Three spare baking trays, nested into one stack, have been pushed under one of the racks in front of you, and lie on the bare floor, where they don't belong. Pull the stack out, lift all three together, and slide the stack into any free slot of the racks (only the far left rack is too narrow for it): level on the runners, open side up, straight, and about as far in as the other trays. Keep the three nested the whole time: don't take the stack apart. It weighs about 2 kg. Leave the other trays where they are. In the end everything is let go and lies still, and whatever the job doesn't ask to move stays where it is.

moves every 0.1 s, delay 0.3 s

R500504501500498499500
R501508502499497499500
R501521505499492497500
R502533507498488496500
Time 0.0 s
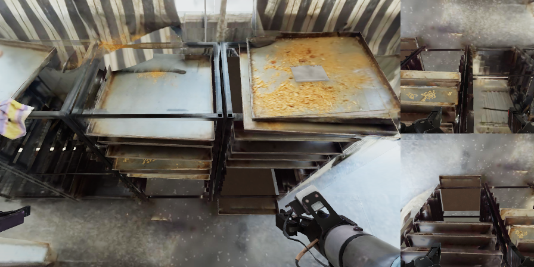C558 R559640276502588547400501502088 L375639278502587549400501502087

R504551511497482493500
R505565514495477491500
R506583518494470488500
R507597521493465487500
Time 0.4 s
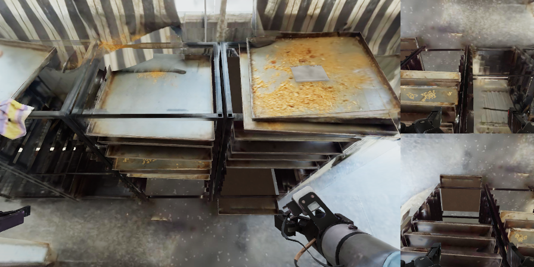C558 R559644277501588547400503497088 L375639278502587549400501502087

R507608523493460485500
R507616524492458484500
R507620524492457484500
R508622523492456483500
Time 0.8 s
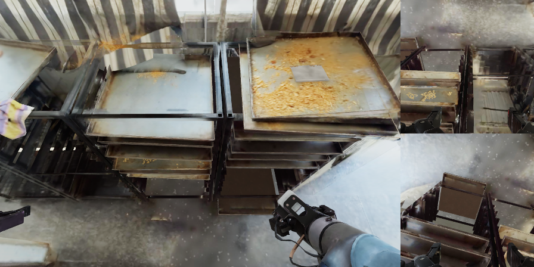C558 R560663281499590543404511474088 L375639278502587549400501502087

R508623523492456484500
R509623522492456484500
R510623521492457484500
R511623520492457484500
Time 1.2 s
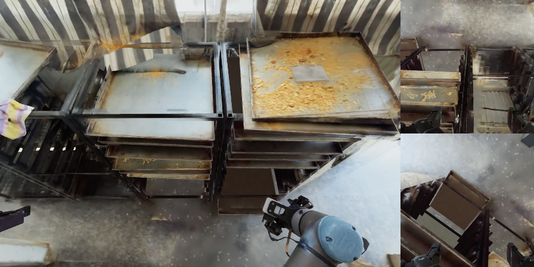C558 R563691288497593536422521441088 L375639278502587549400501502087

R511623519493456485500
R512624518494455487500
R513624517495454488500
R513624516495454490500
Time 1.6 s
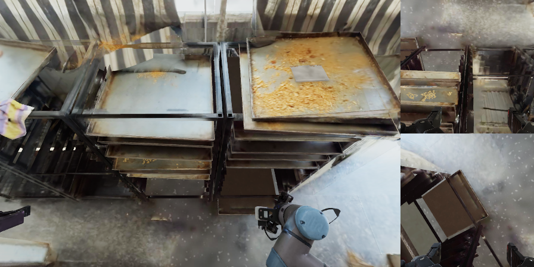C558 R566720293498596529451525416088 L375639278502587549400501502087

R514624515496454490500
R515624515496454491500
R516624515496454491500
R517624515496454491500
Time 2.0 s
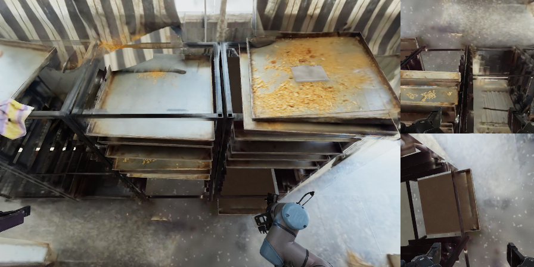C558 R569749298498597524488524404088 L375639278502587549400501502087

R518624514496455491500
R518624514496455491500
R518624514496454491500
R518625515496454491500
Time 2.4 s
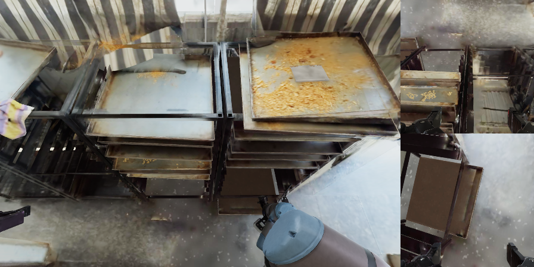C558 R573779302498598520527520406088 L375639278502587549400501502087

R516623517496453491500
R515622519496453491500
R513616521496457493500
R512611522496462494500
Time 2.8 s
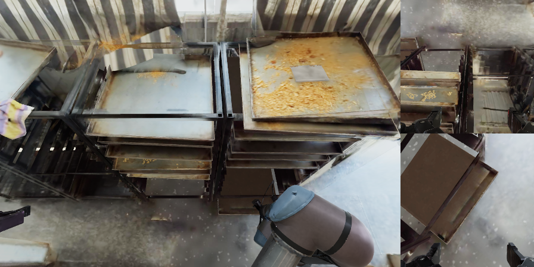C558 R578808306498599516561514422088 L375639278502587549400501502087

R510606525496466496500
R509604526495469497500
R507601530495471497500
R506600532495471498500
